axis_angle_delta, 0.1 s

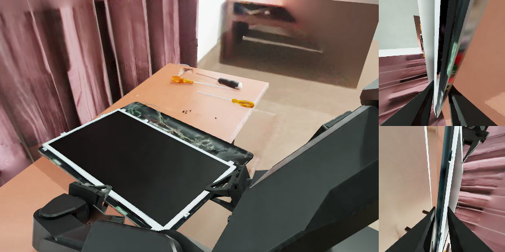R 331 141 32, 88 27 -38, 37 10 92, 23. L 518 300 33, 26 -89 -37, -8 36 -93, 27. Camera 41 583 573, 52 -65 -56, -78 -63 0

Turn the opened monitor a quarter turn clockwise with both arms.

right position: 0.7 -0.5 -0.3; rotation: -0.73 0.08 -0.68 1.5; gripper: 0.6
left position: -0.4 -0.3 -0.6; rotation: 0.08 0.90 0.43 1.0; gripper: 0.5
